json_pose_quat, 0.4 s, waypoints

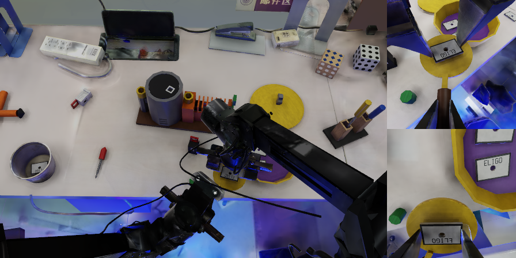R 276 -95 86, 0 -1 -100, -27 -96 0, 43. L 213 -39 82, 61 -54 -58, -67 -75 0, 16. Camera -11 8 840, 47 -2 -88, -2 -100 1
{"right": {"position": [0.276, -0.095, 0.086], "rotation": [0.002, 0.990, -0.139, 0.003], "gripper": 0.043}, "left": {"position": [0.213, -0.039, 0.082], "rotation": [0.165, 0.830, -0.316, 0.428], "gripper": 0.016}}

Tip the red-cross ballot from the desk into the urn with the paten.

{"right": {"position": [0.276, -0.094, 0.082], "rotation": [0.002, 0.991, -0.137, -0.003], "gripper": 0.037}, "left": {"gripper": 0.000}}
